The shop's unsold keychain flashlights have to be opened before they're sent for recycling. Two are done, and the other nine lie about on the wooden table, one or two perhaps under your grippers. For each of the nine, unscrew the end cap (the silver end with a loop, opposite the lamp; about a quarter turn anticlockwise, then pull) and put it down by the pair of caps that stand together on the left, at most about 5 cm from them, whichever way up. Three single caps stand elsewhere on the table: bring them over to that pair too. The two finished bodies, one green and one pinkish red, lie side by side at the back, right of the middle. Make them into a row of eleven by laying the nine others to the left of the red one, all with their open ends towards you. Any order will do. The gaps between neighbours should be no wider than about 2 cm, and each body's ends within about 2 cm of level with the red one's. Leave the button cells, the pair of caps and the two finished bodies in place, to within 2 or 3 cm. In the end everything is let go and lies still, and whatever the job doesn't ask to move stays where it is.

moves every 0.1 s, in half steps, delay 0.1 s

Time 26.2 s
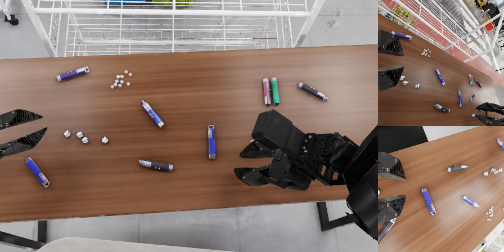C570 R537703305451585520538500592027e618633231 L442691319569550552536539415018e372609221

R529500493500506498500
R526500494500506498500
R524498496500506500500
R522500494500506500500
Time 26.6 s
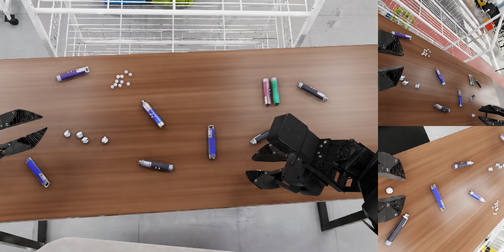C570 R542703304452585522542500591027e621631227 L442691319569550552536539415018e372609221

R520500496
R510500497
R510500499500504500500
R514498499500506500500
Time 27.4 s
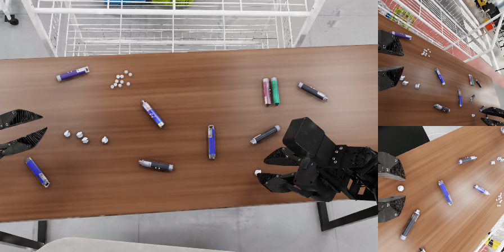C570 R547703303453585525547500588027e622629222 L442691319569550552536539415018e372609221

hold
hold
R502512500
R500524502
R500532500
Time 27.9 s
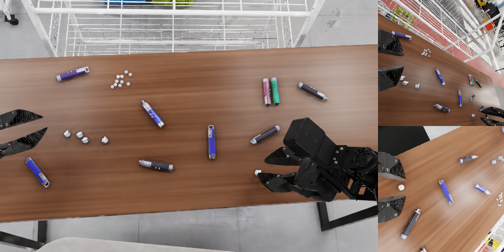C570 R548706303453585525547500588027e622629222 L442691319569550552536539415018e372609221

R498532500
R500530500
R498528500
R500518502
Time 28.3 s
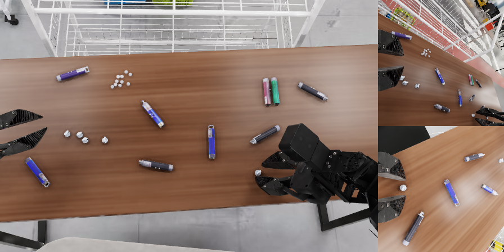C570 R548712303453585525547500588027e621631222 L442691319569550552536539415018e372609221

R500512500
R500506502502502500473
R498502500500502500473
R498500498500500500481
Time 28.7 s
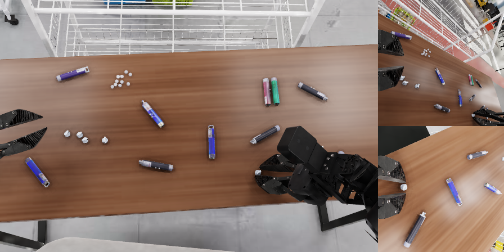C570 R548713303454585525548500588011e620632222 L442691319569550552536539415018e372609221

R500498500500500500489
R498498500500500500489
R498498500500500500489
R498492500
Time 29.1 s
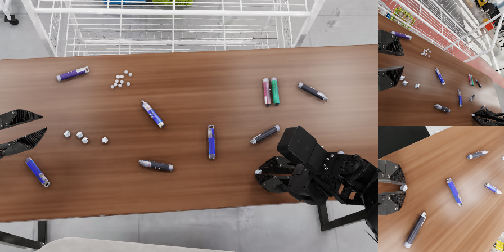C570 R548713303454585525548500588011e620632222 L442691319569550552536539415018e372609221

R498486500
R500482502
R500484500
R500484500
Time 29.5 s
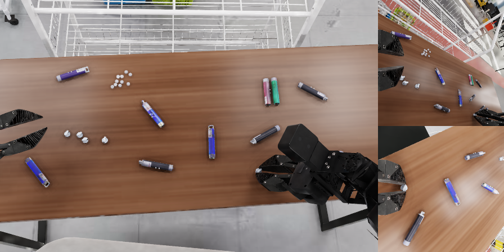C570 R547711303454585525548500588011e621631222 L442691319569550552536539415018e372609221

R500484500
R500490500
R500496498
hold
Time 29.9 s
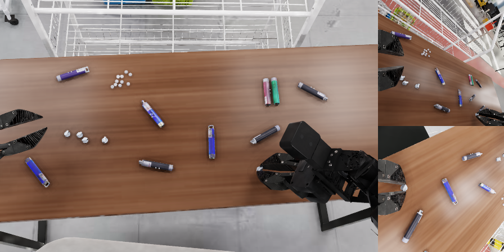C570 R547709303454585525548500588011e621631222 L442691319569550552536539415018e372609221

hold
hold
R500484500
R500470500
R480462504502496500490
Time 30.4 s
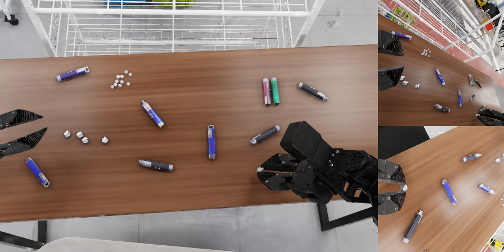C570 R548706303454585525548500588011e621631223 L442691319569550552536539415018e372609221

R460464506502494500490
R438474508500492500490
R428486509500490500490
R423492511502490502490
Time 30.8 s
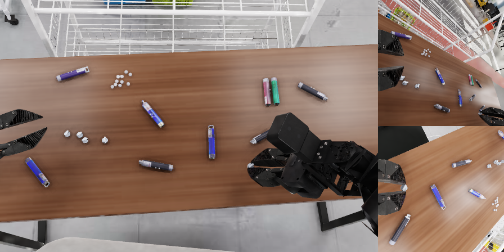C570 R538701304454586522544500590011e618634230 L442691319569550552536539415018e372609221

R425498511502490502490
R427502511500490500490
R429502511500490500490
R427500511502490500490
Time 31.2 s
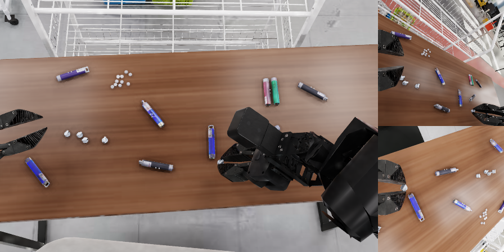C570 R523702306452585520538500593011e609641240 L442691319569550552536539415018e372609221

R428502509500492500490
R428502509500492500490
R429502511502490500490
R429502511502490500490
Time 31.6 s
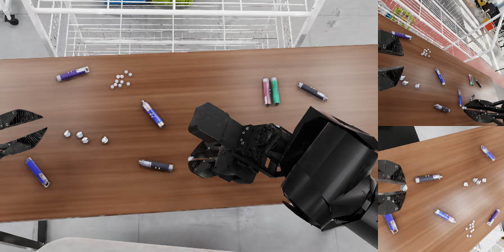C570 R507703307451585516531500595011e598645250 L442691319569550552536539415018e372609221

R431504510500490498490
R430504508500490500490
R428502509500492500490
R430504508500492500490e450496545
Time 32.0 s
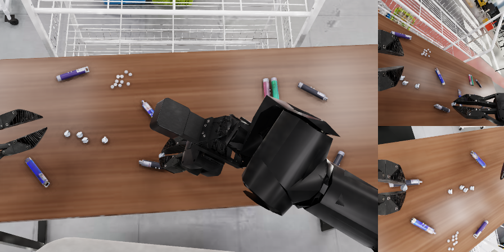C570 R494704308450586513526500597011e589646258 L442691319569550552536539415018e372609221

R428502509502490500490e450490545
R433502514502492498490
R429502511500490500490
R431504510500490500490
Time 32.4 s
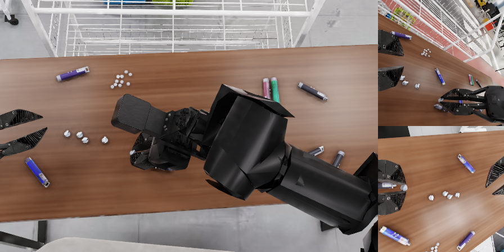C570 R478704310449586509518501598011e577646266 L442691319569550552536539415018e372609221

R433506510502492500490
R438504506502492500490
R446506505500490500490
R456506506500490500490
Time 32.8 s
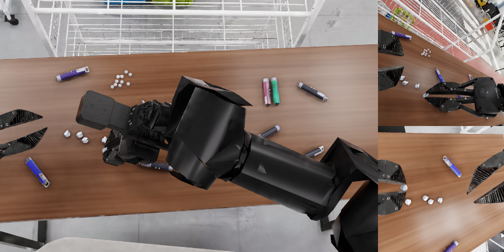C570 R467705311448585506513500599011e568644270 L442691319569550552536539415018e372609221

R465508507502492498490
R470510505502492500490
R474510502500490500490e486480521
R482512504500492500490e488478521
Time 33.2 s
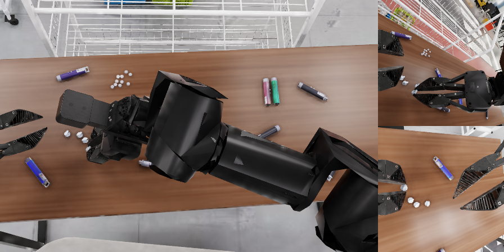C570 R460707311448585502506501600011e563642273 L442691319569550552536539415018e372609221

R485510511502492500490
R490516505502492500490
R494516503502492500490
R498512500500494498490
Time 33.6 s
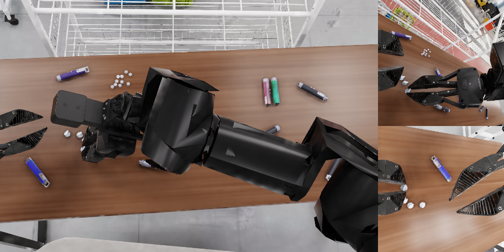C570 R457710312447585500501500600011e562639276 L442691319569550552536539415018e372609221

R500510502500496498490
R498512500500494500490
R500510500
R502510502
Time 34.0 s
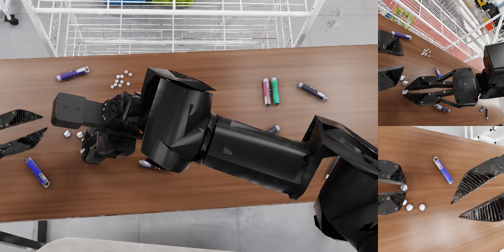C570 R457712312447585498498501600011e561639276 L442691319569550552536539415018e372609221

R500510502
R500508500502500500514
R500504498502500500508
R498502498500498500506
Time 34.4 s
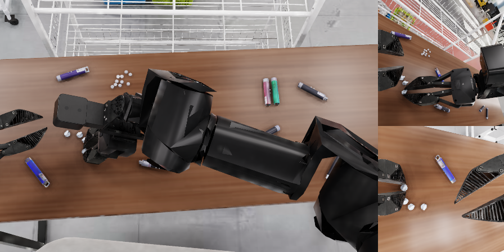C570 R457713312447585499498500600017e561639276 L442691319569550552536539415018e372609221

R500502502
hold
hold
hold
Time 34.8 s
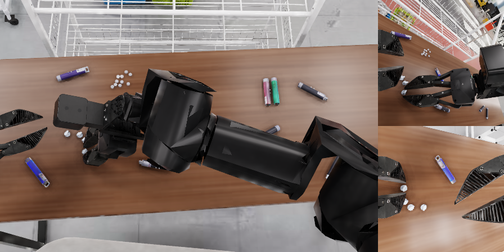C570 R458713312447585498497500600018e562639276 L442691319569550552536539415018e372609221

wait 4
R504486500
R508470499
R524460500498502498509
R540460500493502495509
R554472501491504491507
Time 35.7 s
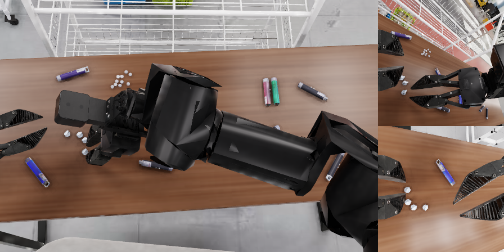C570 R462707311449586496497503600024e565637278 L442691319569550552536539415018e372609221

R558480503491504489500
R560488498491504489500
R560492500491504489500
R558496499491504489500
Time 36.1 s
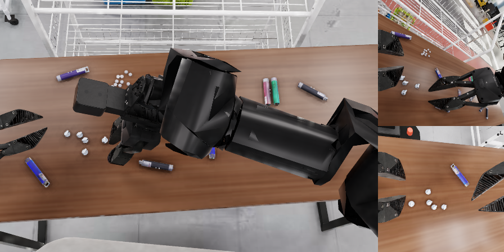C570 R475705310457590490501511599027e569633280 L442691319569550552536539415018e372609221

R554498499491504487500
R546500496491502487500
R540500500491502487500
R536500501491504487500
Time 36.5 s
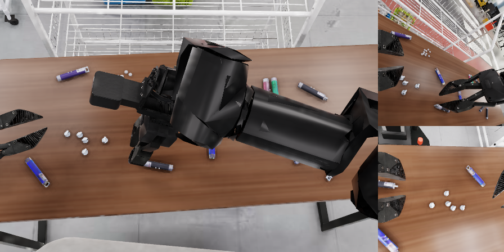C570 R485704310466593484505518598027e571628282 L442691319569550552536539415018e372609221

R530500501491506487500
R524500498491504487500
R522500500491504487500e486468519
R520498500491504487500e484466520
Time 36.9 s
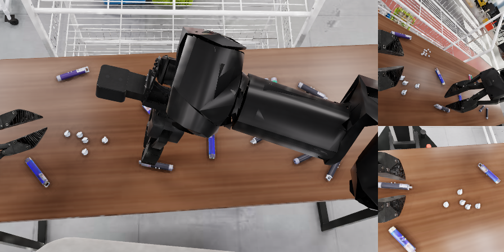C570 R490705308473594478509525596027e569625284 L442691319569550552536539415018e372609221

R521498508495504486500
R512500501495502492500
R512500499495502490500
R514500499493504487500
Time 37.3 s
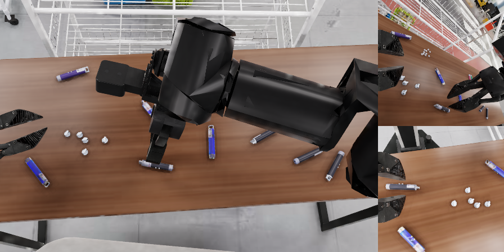C570 R493704309481595474514528595027e565620287 L442691319569550552536539415018e372609221

R512498499493504489500
R514500501495502490500e483472512
R510500501497502494500e491476509
R505498508
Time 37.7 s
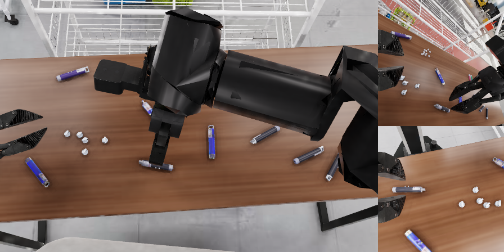C570 R495704309486595471517531594027e562617289 L442691319569550552536539415018e372609221

hold
hold
hold
R495510494
R489518489
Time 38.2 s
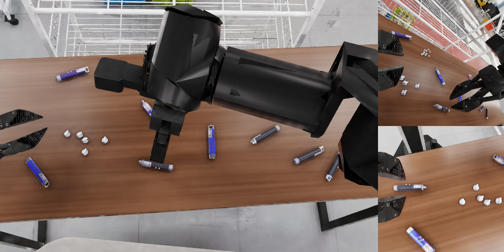C570 R495705308486595472517530594027e561617289 L442691319569550552536539415018e372609221

R487526487498498500500
R487530489
R493530491
R497530494e492500501
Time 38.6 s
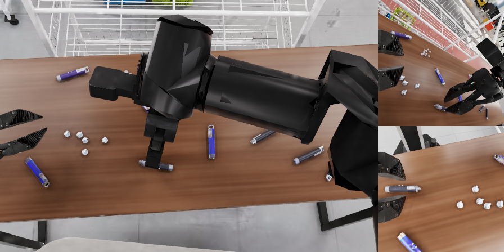C570 R492711306486595471516531594027e559619288 L442691319569550552536539415018e372609221

R500522498e496492502
R505510506
R500504502502498500473
R500502500500498500473
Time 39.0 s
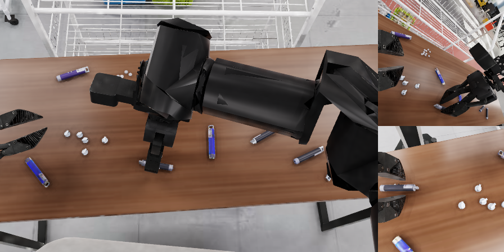C570 R493713306486595471516531594018e558619288 L442691319569550552536539415018e372609221

R500500500500500500482
R500500502500500500487
R500500502500500500487
R500500500500500500487
R500484500 L510498501
R500470500 L522498500498498498500
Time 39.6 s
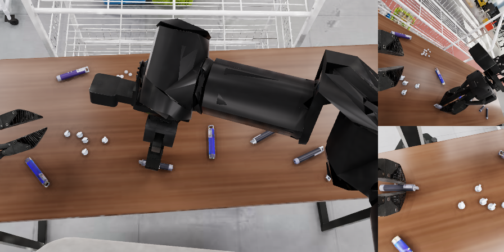C570 R493713306487595471516531594014e559618289 L442691319569551552536539415018e372609221

R501462512503494508490 L544494500495496494500
R506462520505488514490 L558494501493496495500
R513468527506482518490 L564492500495498494500
R513472529506478520490e555466505 L562490500495496494500
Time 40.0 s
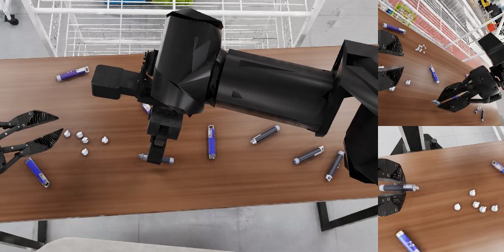C570 R493705309480594471505530595014e565614290 L452691319569550552539534415018e373611222

R519478534508480519490 L560492500493496495500
R519480536510480519490 L564490500495498494500
R519484534510480521490 L562490502495496494500
R517486531510480521490 L562492500495496494500
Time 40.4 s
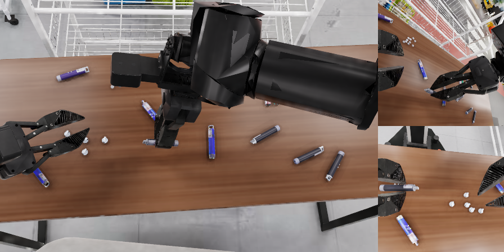C570 R495701316470592474485523596014e575610289 L465690319569550552544528415018e374614226

R517490527510482519490 L562492500496496496500
R514492523510480519490 L560492500494496497500
R512494519510480519490 L558490501495498494500
R514496517512482519490 L552492501495498494500e515530515
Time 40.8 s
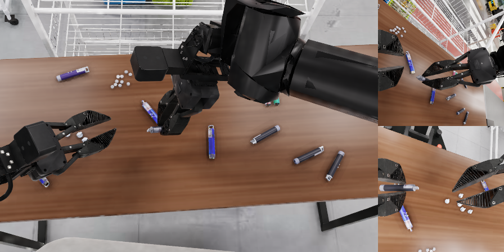C570 R497698322460589476468511594014e584609286 L477689319569550552547524415018e377619230

R511496515512482519490 L544496502493496495500e515530511
R511498515512484519490 L538496502495494494500
R511498513514484519490 L532498503496496496500
R509496515514484519490 L528500501493496495500
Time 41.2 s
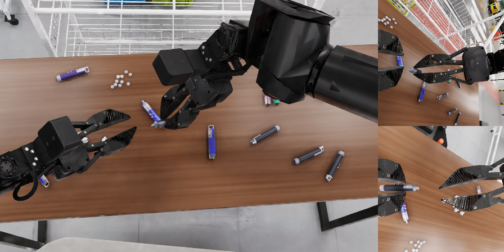C570 R499697324451584479455496589014e589611284 L485689319569550552550518415018e380624232

R507496513512486517490 L522498504493496495500
R507498513511488515490 L520500504496496496500
R507500509507494507490 L517502508496496496500
R504502504 L515504507494496497500
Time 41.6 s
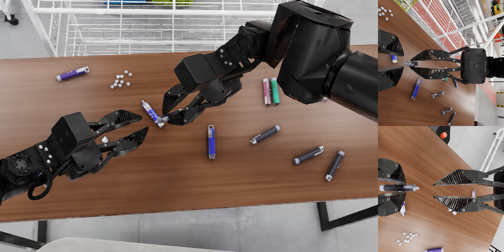C570 R500697327445581480448485584014e591613282 L490689319570550552553513416018e382626235

R500498502 L507504507
L507502507498496498500
L507504509498496496500
L505504506
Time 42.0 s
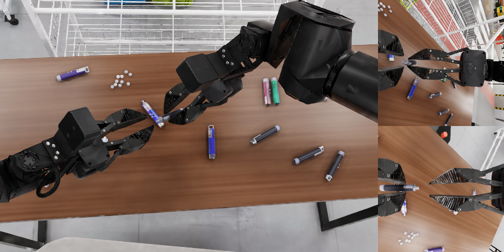C570 R500697327445581480448485584014e592613282 L492689321569550552555510417018e384628236

L503504506
L507504507
L505504506
hold
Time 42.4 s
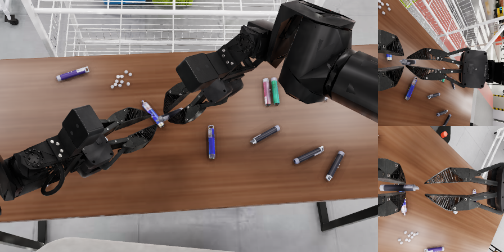C570 R500697327445581480448485584014e592613282 L493690321570550552555509417018e385629237

hold
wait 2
L504504502502502502500
L508508503504502504500
L510510503504504504500
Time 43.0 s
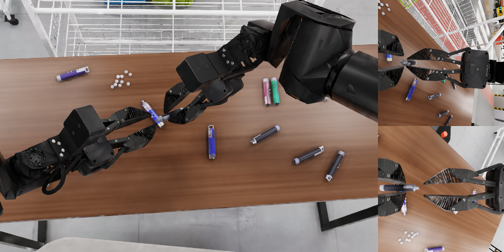C570 R500696327445581480448485584014e592613282 L494691322569550552555511417018e385630237

L508510503504504504500
L509508505
L513506507
L507504505500500500481
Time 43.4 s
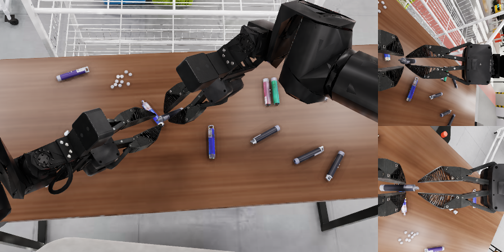C570 R500697327445581480448485584014e592613282 L496693323570550552553513416015e387632239

L500502502500500502481
L498502500500500502488
hold
hold
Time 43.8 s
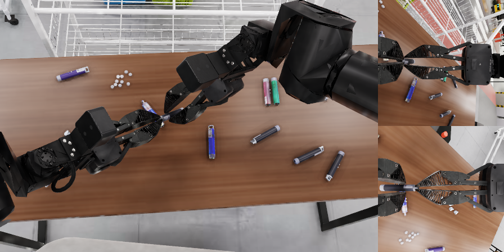C570 R500697327445581480448485584014e592613282 L496693323570550552553514416003e387632239

hold
L500502500468476475497
L500502500435452452497
L500502500427446445497
L500502500425446445498
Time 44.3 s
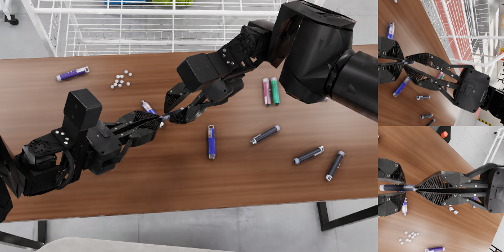C570 R500697327445581480448485584014e592613282 L496693323569550552571467438003e389635236

L500502500427448445498
L502500500429448444498e519540464
R500500500 L502502498426446443498e524544460
R500500500 L502500498426446443498
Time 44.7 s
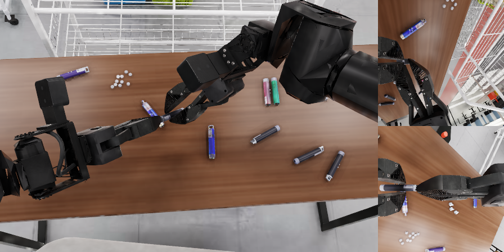C570 R501697327445581480448485584014e592613282 L495693323569550552559419500002e392642230

R500500500 L504500498426446443498
R500502500 L504500498426446443498
R500502500 L502496496459470468498
R502504500 L499494492491494493498
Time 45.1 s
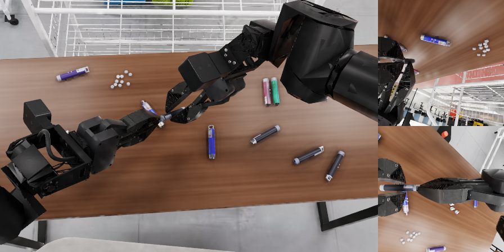C570 R501697327445581480448485584014e592613281 L495694323569550552520418553002e395648224

R513508509 L489488487
R528512516 L478484482
R546516522505496493490 L460496484503504506498
R561516524511488487490 L445508489505508516498e471472487
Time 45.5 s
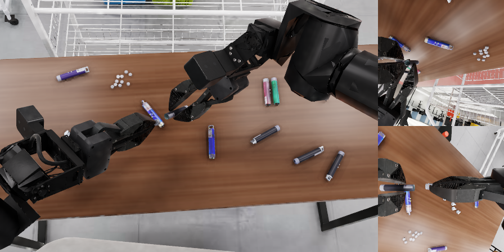C570 R505698329445581480446484583014e592613282 L491692320569551551522418552002e392645221

R569516528514482483490 L435516494508512523498e471470493
R573512529516480480490 L431522496508514525498
R573512529516478478490 L428526499508514525498
R571512530516476478490 L428524501508514525498
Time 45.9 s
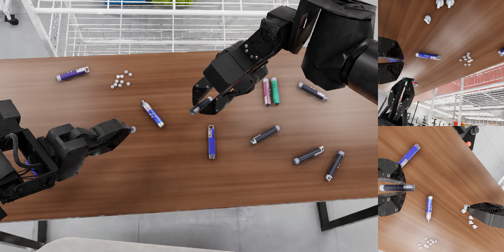C570 R519701335459590483432483571014e591611282 L478697318564560548541420544002e386639221

R571512530516476480490 L430524501508516525498
R573512527514478481490e492498505 L432526500506518526498
R567510526512478479490e487500507 L438524500506518526498
R552508523510476479490 L446520501506516526498
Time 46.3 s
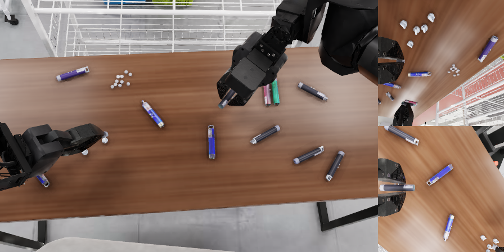C570 R533703340476596487418487555014e589609284 L464702318558569543561428533002e382632223

R542506518510474479490 L458518500506518526498
R540506518510476477490 L464516499506520524498
R536506515510476477490 L468514501504520524498
R531504513508474477490 L470514503504520524498
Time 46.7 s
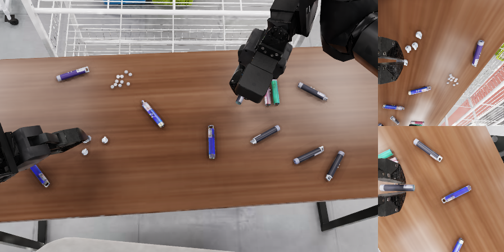C570 R540704343493599491407497538014e585608287 L456706317551578537577440520002e381630226

R529502509506474477490 L480510504504520522498
R525502512506474477490 L484512501504520522498
R525502510504474476490 L490512503504522520498
R521502508504476478490 L492510503502522518498
